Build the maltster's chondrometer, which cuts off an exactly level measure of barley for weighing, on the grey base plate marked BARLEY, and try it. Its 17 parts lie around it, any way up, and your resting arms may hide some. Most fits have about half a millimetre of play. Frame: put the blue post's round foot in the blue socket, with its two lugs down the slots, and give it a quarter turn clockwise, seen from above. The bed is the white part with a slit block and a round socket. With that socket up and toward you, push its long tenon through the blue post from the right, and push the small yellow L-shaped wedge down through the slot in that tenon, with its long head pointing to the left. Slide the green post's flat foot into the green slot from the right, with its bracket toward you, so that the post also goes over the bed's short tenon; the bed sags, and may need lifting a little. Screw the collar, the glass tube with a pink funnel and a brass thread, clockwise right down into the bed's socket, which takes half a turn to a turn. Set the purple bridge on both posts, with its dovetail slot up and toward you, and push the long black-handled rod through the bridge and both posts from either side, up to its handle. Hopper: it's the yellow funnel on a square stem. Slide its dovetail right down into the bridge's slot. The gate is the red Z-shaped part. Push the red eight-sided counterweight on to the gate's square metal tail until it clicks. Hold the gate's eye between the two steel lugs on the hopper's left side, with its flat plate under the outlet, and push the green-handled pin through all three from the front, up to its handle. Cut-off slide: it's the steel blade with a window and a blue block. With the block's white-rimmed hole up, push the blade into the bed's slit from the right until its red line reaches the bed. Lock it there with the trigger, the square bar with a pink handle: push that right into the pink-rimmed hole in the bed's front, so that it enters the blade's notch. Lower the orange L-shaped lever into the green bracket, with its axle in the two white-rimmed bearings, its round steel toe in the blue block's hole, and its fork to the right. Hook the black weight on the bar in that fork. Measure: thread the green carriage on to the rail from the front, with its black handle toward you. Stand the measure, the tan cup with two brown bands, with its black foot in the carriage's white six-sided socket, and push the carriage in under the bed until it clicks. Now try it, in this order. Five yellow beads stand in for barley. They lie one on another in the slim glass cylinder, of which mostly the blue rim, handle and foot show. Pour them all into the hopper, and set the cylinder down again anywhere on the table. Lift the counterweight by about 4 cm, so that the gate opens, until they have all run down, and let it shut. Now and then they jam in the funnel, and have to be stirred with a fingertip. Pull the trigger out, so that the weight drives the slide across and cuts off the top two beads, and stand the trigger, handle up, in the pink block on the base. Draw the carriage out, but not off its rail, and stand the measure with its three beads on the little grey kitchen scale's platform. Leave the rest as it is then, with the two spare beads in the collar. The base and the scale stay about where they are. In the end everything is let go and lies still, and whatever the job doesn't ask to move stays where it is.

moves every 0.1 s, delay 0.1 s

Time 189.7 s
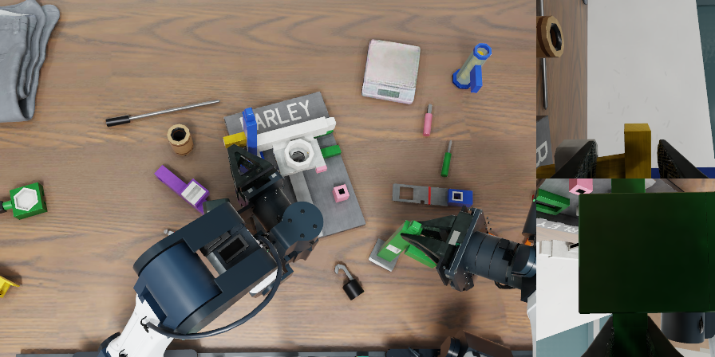C572 R552688292423549540453498412016 L487700327444501583503400503035

hold
hold
R500500500500500500514
R500500500500500500514
R500500500500500500511
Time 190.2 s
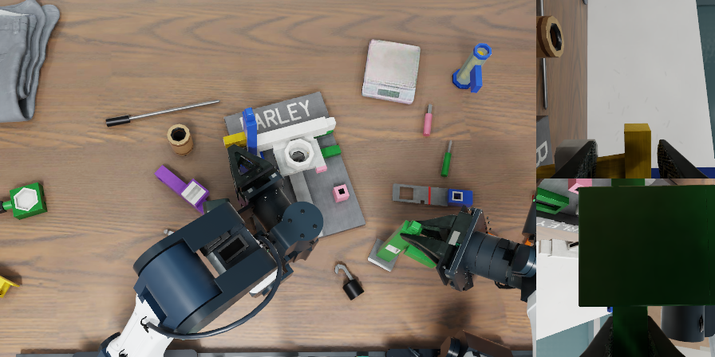C572 R552688292422548540453498412028 L487700327444501583503400503035

R502502500
R502503500
R502503500
R506500497
